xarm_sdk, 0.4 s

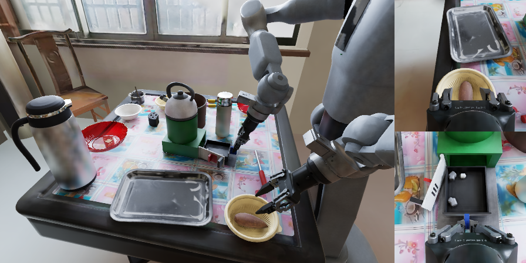R 343 -24 35, 34 -2 -94, -9 -100 0, 9. L 265 274 105, 61 1 -79, 0 -100 -1, 56. Camera 352 675 599, 16 -81 -57, -98 -20 0
right.set_servo_cartesian([342.5, -24.2, 34.8, -179.7, -19.8, -5.1])
right.set_gripper_position(75)
left.set_servo_cartesian([265.5, 274.3, 105.1, -179.6, -37.9, -0.1])
left.set_gripper_position(465)

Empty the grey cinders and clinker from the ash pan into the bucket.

right.set_servo_cartesian([331.8, -46.3, 112.8, -179.6, -19.9, 1.1])
right.set_gripper_position(0)
left.set_servo_cartesian([265.5, 274.3, 105.3, -179.6, -37.9, -0.1])
left.set_gripper_position(466)
